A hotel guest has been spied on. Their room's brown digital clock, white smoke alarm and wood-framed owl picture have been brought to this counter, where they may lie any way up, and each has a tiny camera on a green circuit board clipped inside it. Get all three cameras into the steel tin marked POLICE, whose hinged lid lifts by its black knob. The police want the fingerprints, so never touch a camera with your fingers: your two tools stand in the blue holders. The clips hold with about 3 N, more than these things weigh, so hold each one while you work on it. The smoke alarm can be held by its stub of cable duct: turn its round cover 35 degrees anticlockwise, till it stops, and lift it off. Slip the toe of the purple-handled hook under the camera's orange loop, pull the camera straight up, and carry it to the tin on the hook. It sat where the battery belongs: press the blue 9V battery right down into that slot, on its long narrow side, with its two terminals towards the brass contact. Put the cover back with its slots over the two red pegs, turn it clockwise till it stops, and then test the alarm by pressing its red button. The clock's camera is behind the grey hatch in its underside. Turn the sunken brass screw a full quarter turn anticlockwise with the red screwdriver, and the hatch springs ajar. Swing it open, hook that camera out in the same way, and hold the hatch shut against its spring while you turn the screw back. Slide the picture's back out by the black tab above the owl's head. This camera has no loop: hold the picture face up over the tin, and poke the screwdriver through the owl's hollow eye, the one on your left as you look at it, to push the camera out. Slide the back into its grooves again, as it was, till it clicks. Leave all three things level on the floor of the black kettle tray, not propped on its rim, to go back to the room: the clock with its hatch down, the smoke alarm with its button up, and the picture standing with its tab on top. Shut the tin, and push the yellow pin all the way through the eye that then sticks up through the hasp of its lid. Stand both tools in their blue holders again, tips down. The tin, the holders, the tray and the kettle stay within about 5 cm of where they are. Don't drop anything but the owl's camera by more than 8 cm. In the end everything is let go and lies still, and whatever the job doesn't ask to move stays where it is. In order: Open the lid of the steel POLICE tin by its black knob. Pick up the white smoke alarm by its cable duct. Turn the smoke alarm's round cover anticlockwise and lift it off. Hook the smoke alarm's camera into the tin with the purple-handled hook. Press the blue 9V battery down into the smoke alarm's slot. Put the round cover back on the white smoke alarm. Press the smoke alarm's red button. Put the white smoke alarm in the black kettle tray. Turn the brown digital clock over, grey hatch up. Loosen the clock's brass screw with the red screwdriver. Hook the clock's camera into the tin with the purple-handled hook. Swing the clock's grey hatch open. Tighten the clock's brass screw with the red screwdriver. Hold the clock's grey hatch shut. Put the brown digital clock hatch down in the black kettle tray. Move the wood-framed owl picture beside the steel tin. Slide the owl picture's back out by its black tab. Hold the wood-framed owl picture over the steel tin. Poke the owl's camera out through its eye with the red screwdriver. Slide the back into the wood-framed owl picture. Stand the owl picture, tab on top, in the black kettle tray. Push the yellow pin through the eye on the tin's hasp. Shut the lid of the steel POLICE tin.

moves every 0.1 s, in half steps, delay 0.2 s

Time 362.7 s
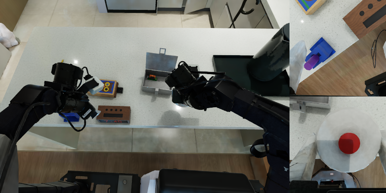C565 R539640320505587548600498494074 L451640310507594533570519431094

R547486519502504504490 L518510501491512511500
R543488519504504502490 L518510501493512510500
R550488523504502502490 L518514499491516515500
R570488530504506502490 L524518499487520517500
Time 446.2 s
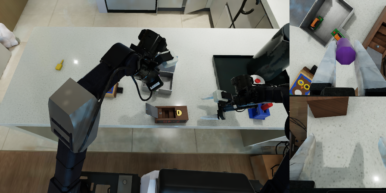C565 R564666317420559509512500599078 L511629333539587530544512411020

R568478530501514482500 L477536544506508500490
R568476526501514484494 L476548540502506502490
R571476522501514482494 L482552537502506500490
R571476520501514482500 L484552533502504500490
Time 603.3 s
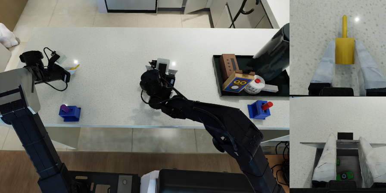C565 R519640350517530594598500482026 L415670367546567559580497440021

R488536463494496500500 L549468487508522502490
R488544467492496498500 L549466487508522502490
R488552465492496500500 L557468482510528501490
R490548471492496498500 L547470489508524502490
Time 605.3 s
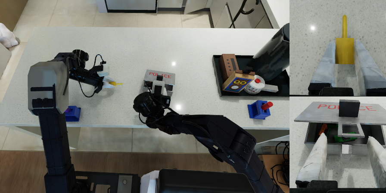C565 R516658337515540590599498485049 L467666344575566501505496400021

R508488528 L557480486508528498490
R507494524 L550480491508524498490
R505512522 L526484502508510500490
R505526522 L505484510510502499490
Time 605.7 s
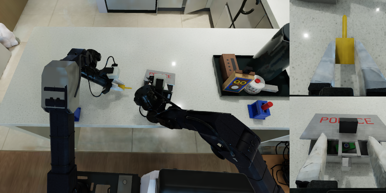C565 R516653341514541590599501484049 L478665339575565487486496401021

R503538512 L497482512510500499490
R502538500 L497482512510498499490
R498528494 L497482512510498499490
R500524494 L497482510510498499490
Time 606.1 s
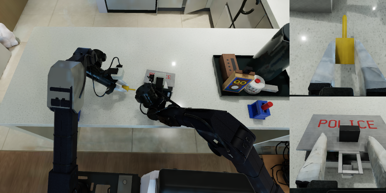C565 R517657344514540590599501484049 L481665339575565485483496402021

R498520494 L497484508506500500490
R498520494 L496490504
R498516494 L498498504
R498516496
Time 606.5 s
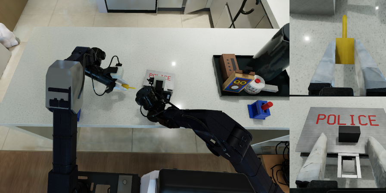C565 R517661343515541590599500484049 L481663339575565487483499401021

R498516496
R498520496
R498518496
R498512496
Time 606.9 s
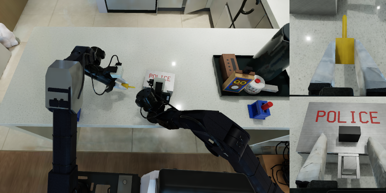C565 R517663343515541590599500484049 L480663340575565487483500401021

R500510496
R498510496
R498510496
R498510496
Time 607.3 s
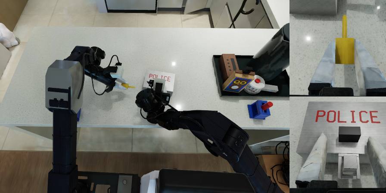C565 R517663343515540591599501483049 L480663340575565487483500401021

R498510496
R500508496
R500508498
R498508498
R498508498
R500508498
R500508498
R500508498
R500506498
R500506498
R500506498
R500506498
R500506498
R500506498
R496488474496498498500 L528500496
R493470450 L554500491500502500490
R491468450 L555496487502506500490
R512452459498498500500 L561492484502508500490
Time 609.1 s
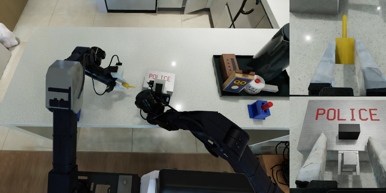C565 R516663340515541590599501484050 L482663340575565488485499401021

R534430466500498506500 L565494488
R540416469502498508500 L565496488
R541428481502498508500 L551496485502506498490
R537444490502496506500 L529496490
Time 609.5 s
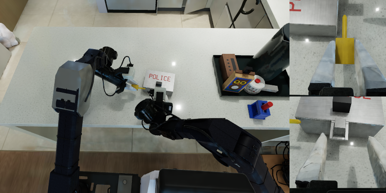C565 R519660328512548587599496489050 L495663338575565486482499402021

R538454498502498506500 L518496495
R536454504504502506500 L516496497
R531452508506502506500 L516496495
R525454508506502506500 L514494495
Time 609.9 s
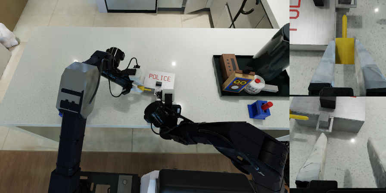C565 R524658324508552585600495494050 L498663337575564485481499402021

R523458509506502508500 L512494495
R521458511506502508500 L514496495
R523458511506502506500 L514496495
R523456511506504506500 L514498495
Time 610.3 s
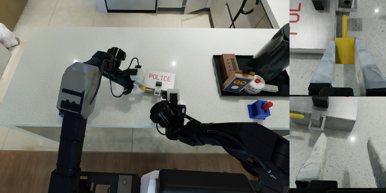C565 R527657323506554584600495496050 L500663337575564486481500402021

R517458511508504505500 L512498493
R511460513510504507500 L508498496
R509464513508504505500 L506500498
R507464516508504505500 L506500498
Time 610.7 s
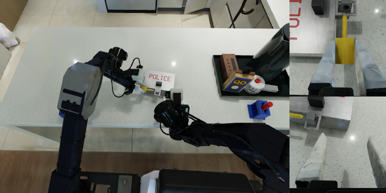C565 R529656322505554584600495497050 L501663337575564485481500402021

R507462516510506507500 L506498498
R507462516510506507500 L504498498
R505472510506504506500
R502484506
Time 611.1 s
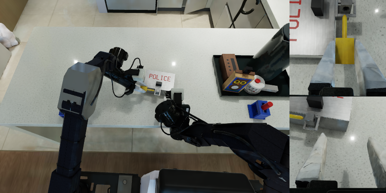C565 R530654323505553585600497496050 L502663336575564485480500402021

R500492504
R500496502
R500498502
hold
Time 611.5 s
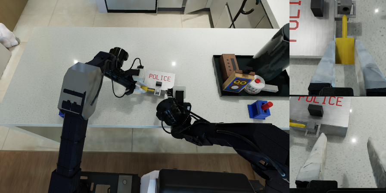C565 R530652324505552585600498495050 L502663336575564485480500402021

L506498498
L512498497
L518498495
L520498495
L520498495
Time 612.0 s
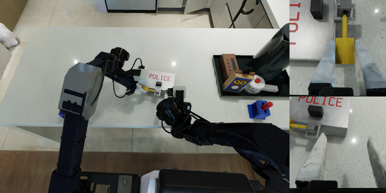C565 R530652324505551586600498495050 L504663336575564485481500402021

L524498497
L524500497
L520500497
L516502497
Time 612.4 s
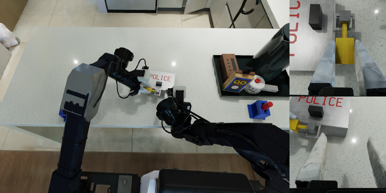C565 R530652324505551586600498495050 L507662335575564485481499402021

L516502497
L516502497
L516500497
L512500499
